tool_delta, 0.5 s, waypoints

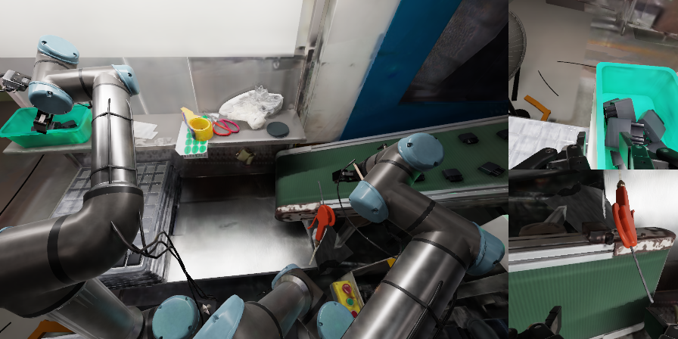R 338 527 441, 2 88 48, -100 0 4, 88. L -679 422 564, -65 76 0, -19 -16 97, 40. Camera 949, 2 74 68, 100 -3 0

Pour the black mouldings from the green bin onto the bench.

L504501535500499500494
